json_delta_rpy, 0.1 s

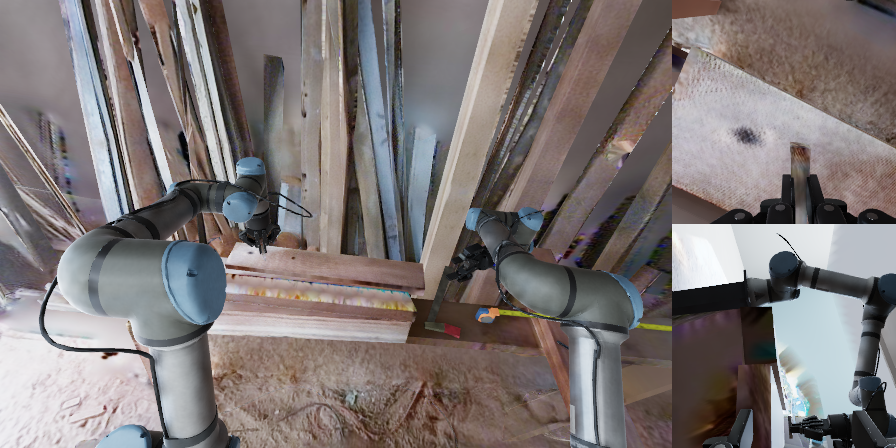R 590 -344 228, -50 87 7, 15 1 99, 68. L 605 270 224, -10 -1 -100, 41 -91 -3, 11. Camera -80 -13 1085, 69 4 -72, 9 -100 3

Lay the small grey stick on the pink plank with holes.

{"left": {"position": {"x": -0.5, "y": 0.2, "z": -1.1}, "rotation": {"roll": 0.0, "pitch": 0.2, "yaw": 0.0}, "grip": 0.28}}
